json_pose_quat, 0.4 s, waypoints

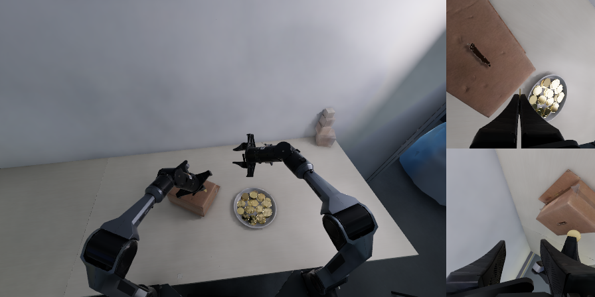R 424 -62 277, 47 66 -59, -84 11 -54, 45. L 355 90 174, 28 -37 -89, 31 -84 45, 1. Camera -64 16 915, 64 -3 -77, -8 -100 -3
{"right": {"position": [0.424, -0.062, 0.277], "rotation": [0.450, -0.664, 0.595, 0.051], "gripper": 0.045}, "left": {"position": [0.355, 0.090, 0.174], "rotation": [0.214, 0.954, 0.184, 0.105], "gripper": 0.001}}

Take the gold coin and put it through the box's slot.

{"right": {"position": [0.430, -0.078, 0.281], "rotation": [0.453, -0.659, 0.600, 0.027], "gripper": 0.046}, "left": {"position": [0.382, 0.130, 0.168], "rotation": [0.047, 0.876, 0.459, 0.140], "gripper": 0.000}}
